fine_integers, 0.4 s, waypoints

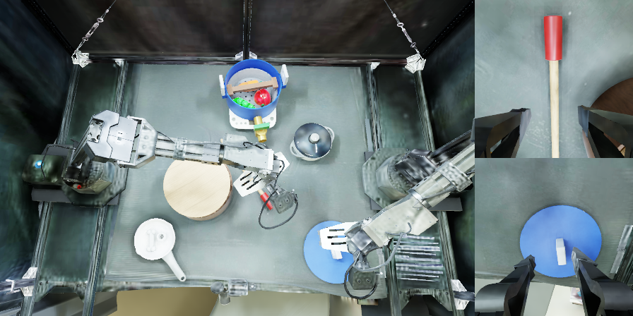R -174 -251 112, -3 0 -100, 7 -100 0, 43. L -17 -35 82, 2 2 -100, -59 81 1, 45. Camera -211 12 924, 29 1 -96, 2 -100 0
-17373,-25088,11203,-31386,-1035,499,4316,-1741,-3499,8163,-9585,29662,266,4490

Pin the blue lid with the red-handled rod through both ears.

-21086,-27073,9334,-31455,-3000,-88,4436,-1583,-4125,7101,-9726,29771,-64,4574
